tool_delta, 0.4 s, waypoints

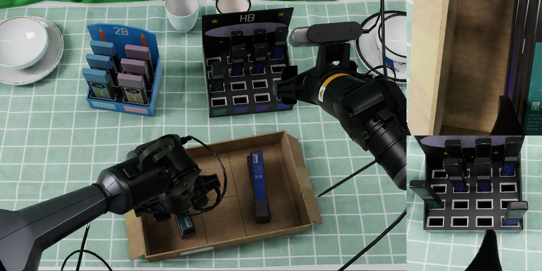R 161 636 377, -13 76 64, 99 6 13, 64. L -51 783 201, 0 100 0, 94 0 35, 40. Camera 851, -1 92 39, 100 1 0

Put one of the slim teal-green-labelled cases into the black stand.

R500500500500500500501 L500500493500500500460
